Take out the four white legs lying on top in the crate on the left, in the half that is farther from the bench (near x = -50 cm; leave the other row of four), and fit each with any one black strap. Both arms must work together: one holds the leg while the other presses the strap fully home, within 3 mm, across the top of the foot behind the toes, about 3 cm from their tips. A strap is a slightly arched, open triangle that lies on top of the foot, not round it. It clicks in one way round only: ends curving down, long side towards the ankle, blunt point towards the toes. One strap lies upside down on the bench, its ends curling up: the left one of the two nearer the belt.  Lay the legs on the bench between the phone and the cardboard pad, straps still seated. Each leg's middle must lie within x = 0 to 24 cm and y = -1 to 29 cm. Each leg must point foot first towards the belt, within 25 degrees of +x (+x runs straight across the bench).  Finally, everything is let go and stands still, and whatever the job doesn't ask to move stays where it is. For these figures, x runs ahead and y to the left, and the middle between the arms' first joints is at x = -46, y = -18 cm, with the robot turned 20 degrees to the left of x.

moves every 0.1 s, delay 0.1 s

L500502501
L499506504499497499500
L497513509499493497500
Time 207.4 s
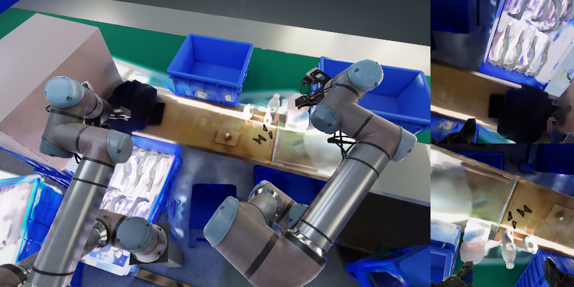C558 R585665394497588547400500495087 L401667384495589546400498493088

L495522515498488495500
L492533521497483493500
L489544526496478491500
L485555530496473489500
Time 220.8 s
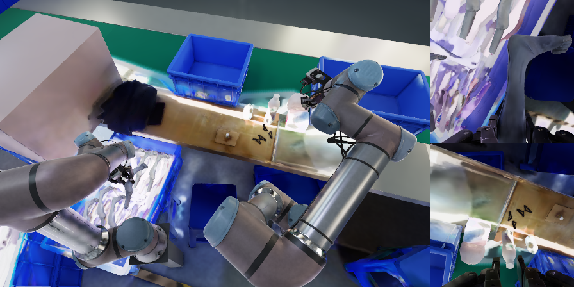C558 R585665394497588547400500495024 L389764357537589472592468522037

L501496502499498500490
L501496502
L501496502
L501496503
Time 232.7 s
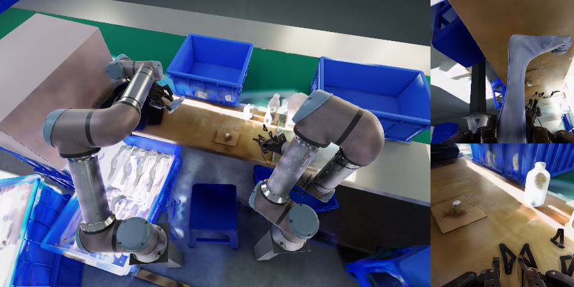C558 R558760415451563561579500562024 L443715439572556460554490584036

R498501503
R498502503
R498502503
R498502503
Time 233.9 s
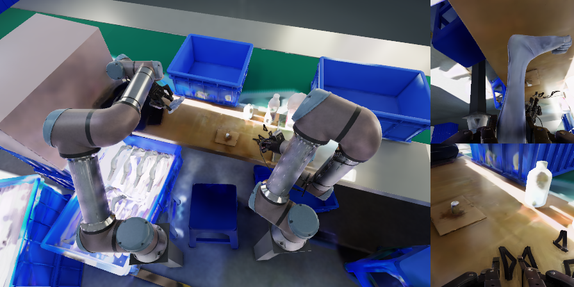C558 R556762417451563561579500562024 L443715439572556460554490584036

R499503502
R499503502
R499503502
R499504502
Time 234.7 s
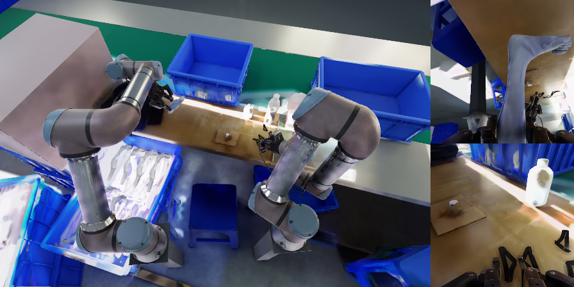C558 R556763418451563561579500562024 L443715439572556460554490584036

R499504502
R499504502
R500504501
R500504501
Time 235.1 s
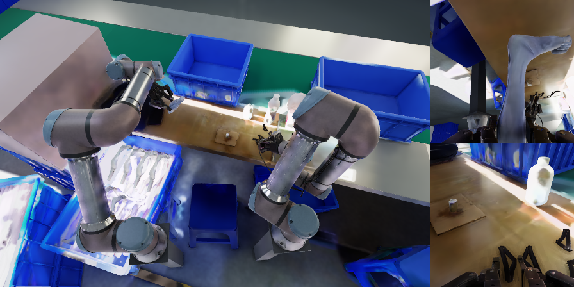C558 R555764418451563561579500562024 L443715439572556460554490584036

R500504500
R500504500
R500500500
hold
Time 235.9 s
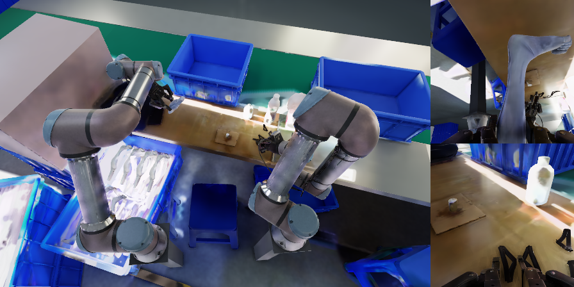C558 R555764419451562561578500562024 L443715439572556460554490584036

R500496500
R500498500501500500485
R500499500501500500485
R500500500501500500485
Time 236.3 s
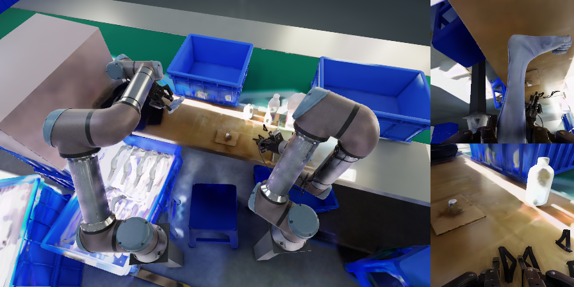C558 R555764419451562561579500562024 L443715439572556460554490584036

hold
R500501500500500500491
hold
hold
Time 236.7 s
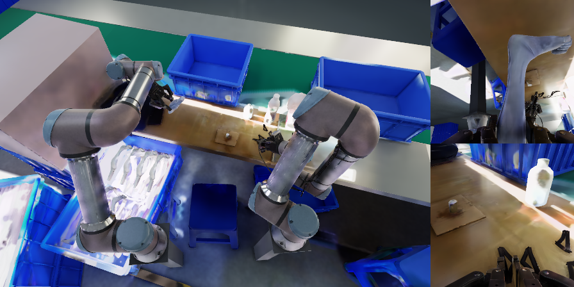C558 R555764419451562562579500562012 L443715439572556460554490584036

hold
R500496500
R500492500
R500481500
R500469500
R500472500
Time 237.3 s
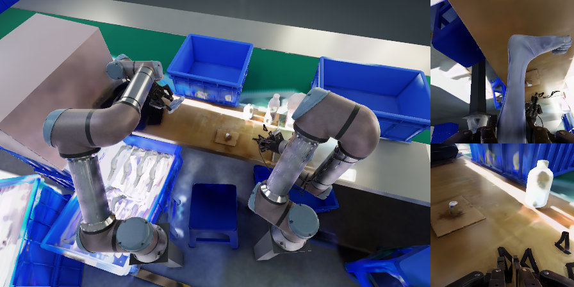C558 R555762419451562561579500562012 L443715439572556460554490584036

R500479500
R500487500
R500493500
R500496500
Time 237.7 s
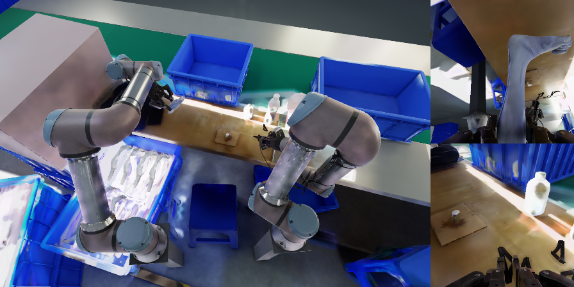C558 R555756419451562561579500562012 L443715439572556460554490584036

R500498500
hold
hold
hold
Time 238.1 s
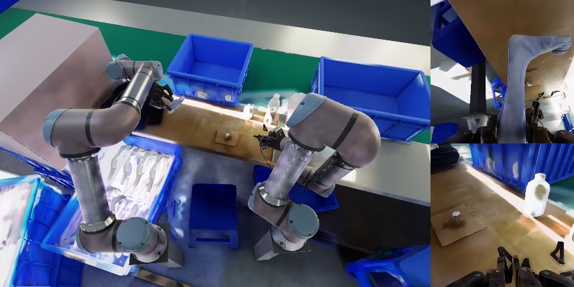C558 R555756419451562561579500562012 L443715439572556460554490584036

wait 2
R498500504
R492498513500498500490
R481496527501496499490
R465492543501494500490
R444487559502492500490
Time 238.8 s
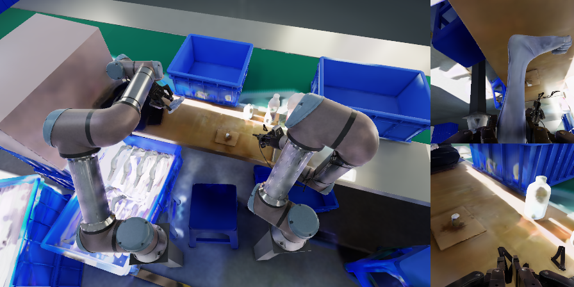C558 R554755420451562561578500563012 L443715439572556460554490584036

R419481572503490501490
R391474579505489503490
R407479562504491503490
R385473558505490505490
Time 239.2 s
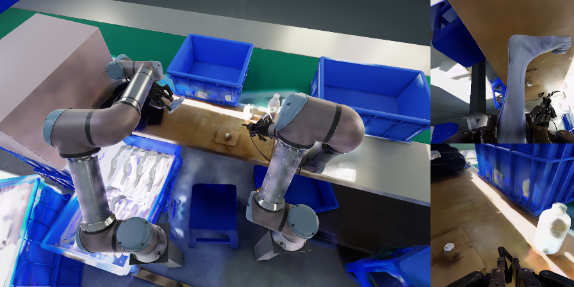C558 R538751438446561559573498569012 L443715439572556460554490584036

R364468551505490507490
R387474537504492506490
R365468530504491509490
R399477518503493507490
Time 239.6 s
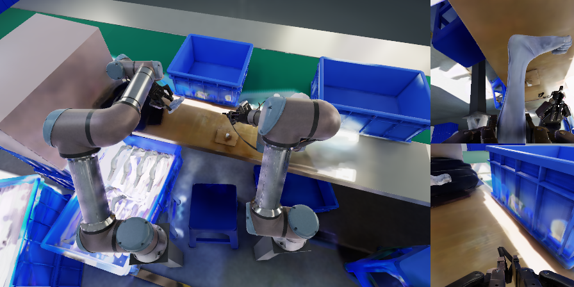C558 R514745451440556557568498574012 L443715439572556460554490584036

R379471511503492509490
R367468502503491510490
R391474499502493509490
R387472491502493510490
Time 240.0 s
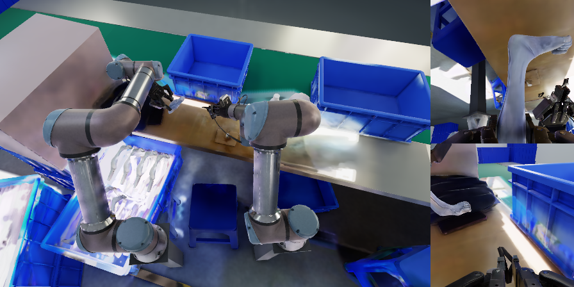C558 R482737457432549554562500578012 L443715439572556460554490584036

R399475486501493509490
R416480486501494508490
R441486489500496505490
R464493493500498503490
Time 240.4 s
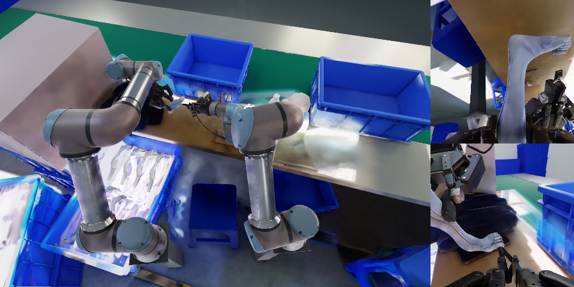C558 R460731455426544551558503581012 L443715439572556460554490584036

R481497496
R491500498
R496501499
R498502500
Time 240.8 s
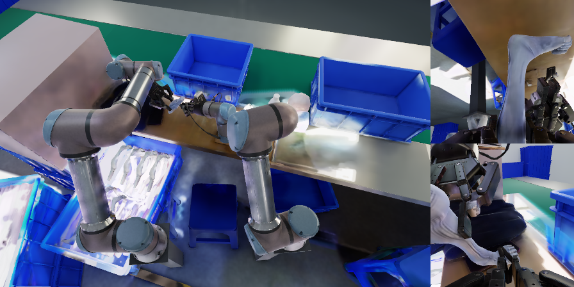C558 R451728454424542550556504582012 L443715439572556460554490584036

R499502500
R500502500
hold
hold
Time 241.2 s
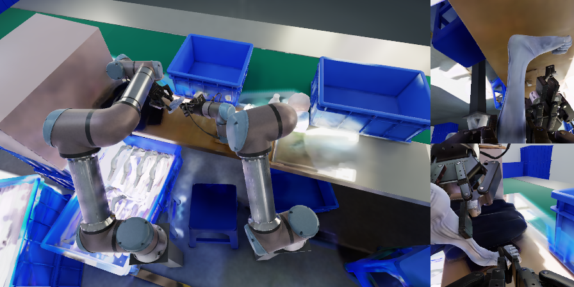C558 R450729454424542550557504582012 L443715439572556460554490584036

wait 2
R495501502501500503490
R489502503501500506490
R483503504502500508490
R479503505502500509490
R482503504502500508490
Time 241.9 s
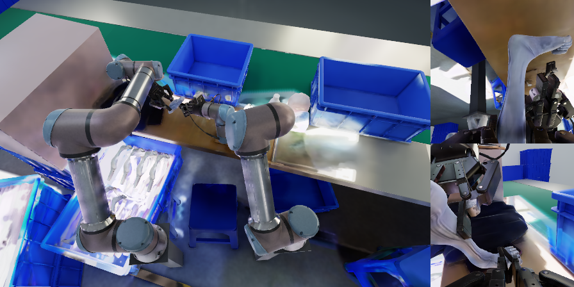C558 R449729455423539550557505582012 L443715439572556460554490584036

R484503504501500506490
R486502503501500504490
R489503503
R491504502
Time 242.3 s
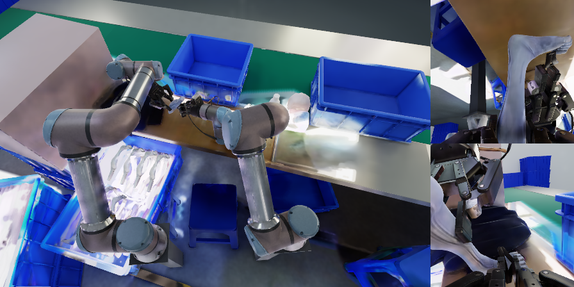C558 R445730456421534551556507582012 L443715439572556460554490584036

R494505502
R495505501
R497504501
R498503501
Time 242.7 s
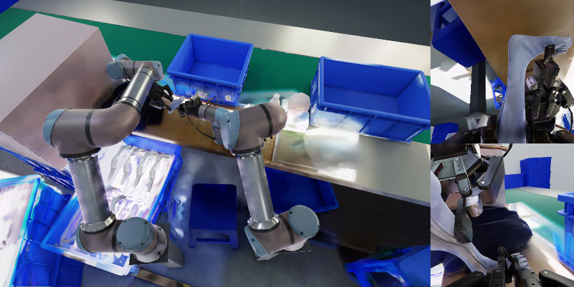C558 R443731456420533551556507582012 L443715439572556460554490583036

R499503500
R499503500
R500501500500500500514
R499500500500500500506
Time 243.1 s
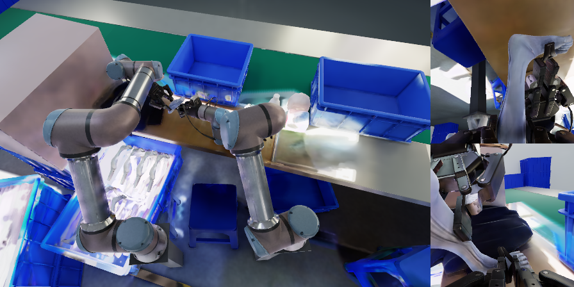C558 R443732456421533551556507582012 L443715439572556460554490583037

R500500500500500500506
R500500500500500500506
R500500500500500500505
R500499500500500500495
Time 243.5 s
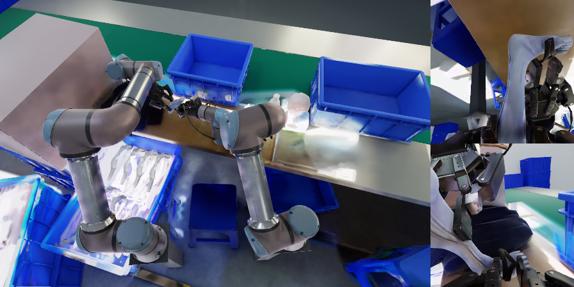C558 R443732456421533551556507582022 L443715439572556460554490584037

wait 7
R503498499
R505496498
R508495497
R509495496
R509495496
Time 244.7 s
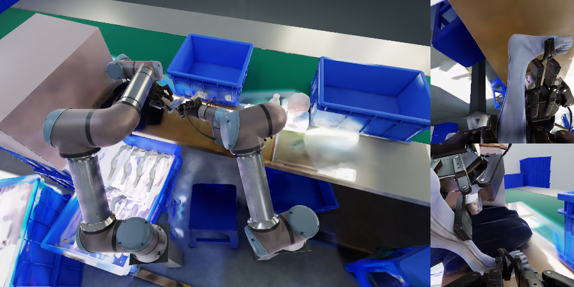C558 R443732456421533551556508582017 L443715439572556460554490584036

R507496497
R506495499500496498500
R504494500501492495500
R504494501501489493500
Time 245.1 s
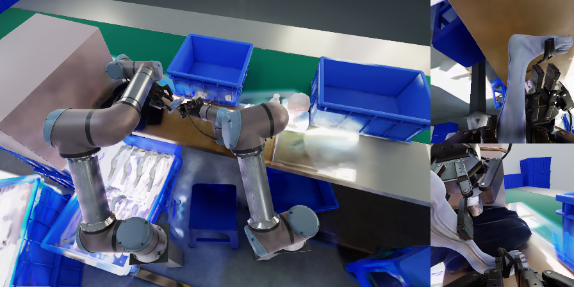C558 R445731455420533550556507583017 L443715439572556460554490584036

R503493502502486492500
R501493503502489494482
R500494503501492496482
R499496502501495498482
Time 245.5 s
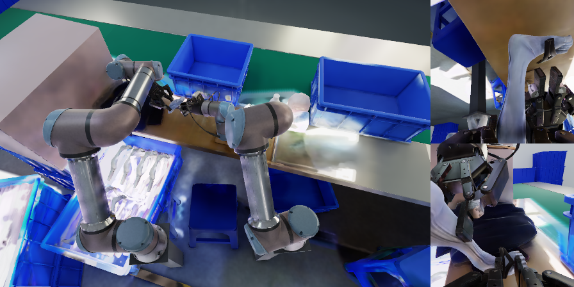C558 R446729456418538543548504588017 L443715439572556460554490584036

R498497502
R497497502501499500490
R497498502
R496498502
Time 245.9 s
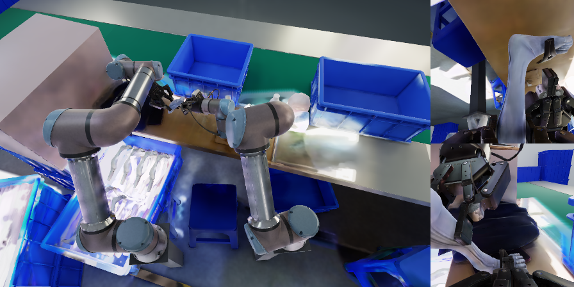C558 R445729456417538541545503589000 L443715439572556460554490584036

R496499502
R496500502
R496501502
R496502502
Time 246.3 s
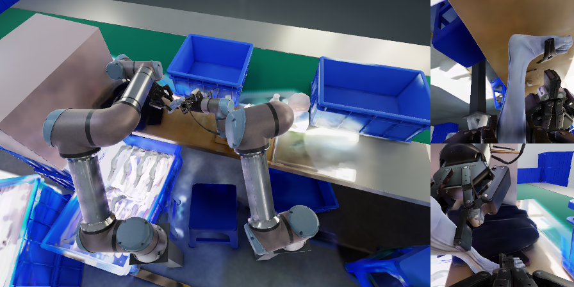C558 R444727457417538541545502589000 L443715439572556460554490584036

R497503501
R498503501
R499503500
R499503500
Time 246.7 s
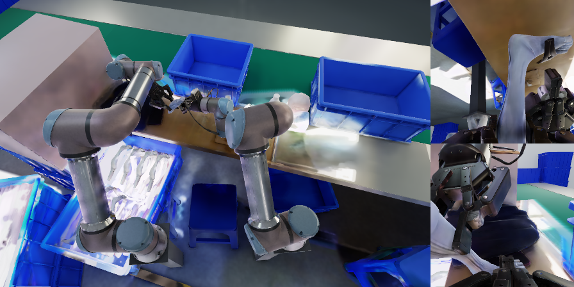C558 R444727457417538541545502589000 L443715439572556460554490584036

R500503500
R500503500
R500503500
hold
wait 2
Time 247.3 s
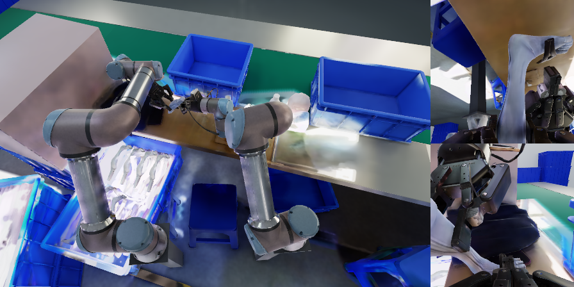C558 R444728457417538541545502589000 L443715439572556460554490584036

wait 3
R500499501500500499500
R500500501501500498500
R499501501
R499501501
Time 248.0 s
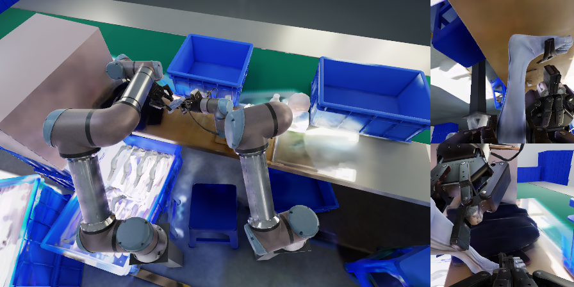C558 R444729457417539541545502589000 L443715439572556460554490584036

R499500501
R499500501
R498501500
R498502500
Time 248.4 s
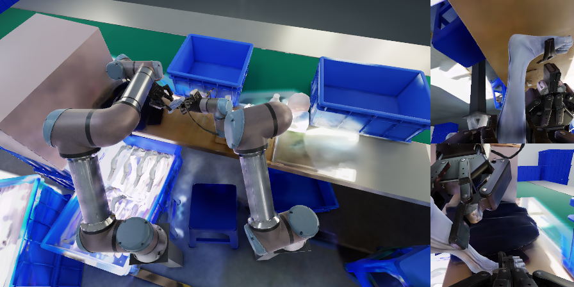C558 R443729457418539541545501589000 L443715439572556460554490584036

R499503500
R499504500
R499505500
R499505500
R499505500
R499505500
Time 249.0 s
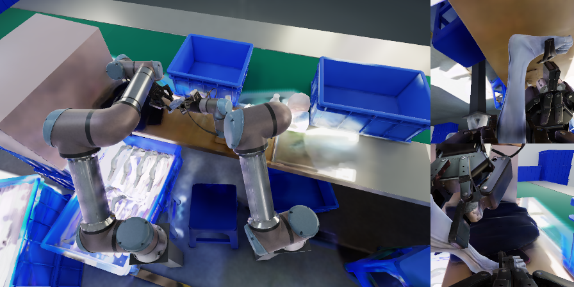C558 R443730457418539541545501589000 L443715439572556460554490584036

R499505501
R499505501
R499505501
R499505500
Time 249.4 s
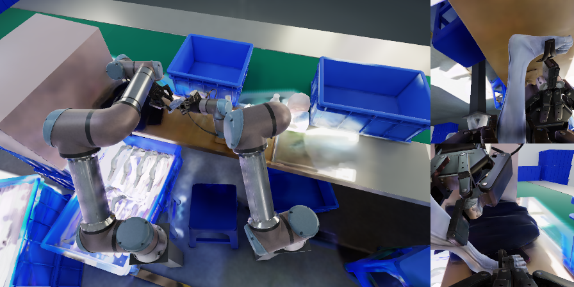C558 R443731458418539541545501589000 L443715439572556460554490584036

R499505500
R499505500
R499505500
R499505500
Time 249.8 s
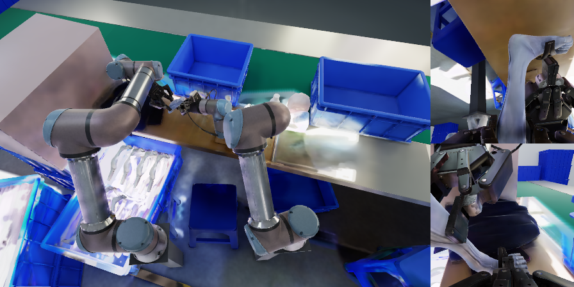C558 R443732458418539541545501589000 L443715439572556460554490584036

R499506500
R499506500
R499506500
R499507500
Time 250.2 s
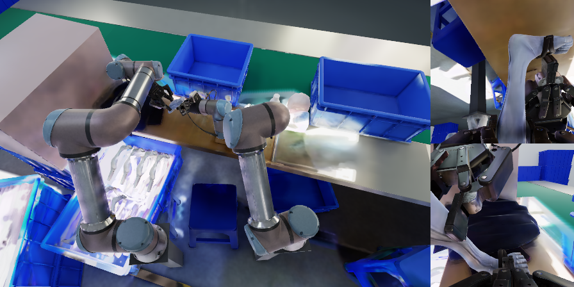C558 R442732458418539541545500589000 L443715439572556460554490584036

R500500500
hold
hold
R501498499
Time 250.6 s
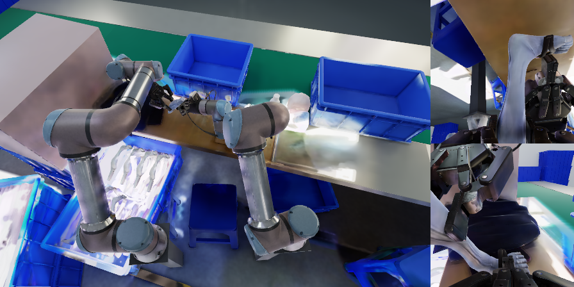C558 R442732458418539541545500589000 L443715439572556460554490584036

R501497499
R502496499
R502497499
R507491496
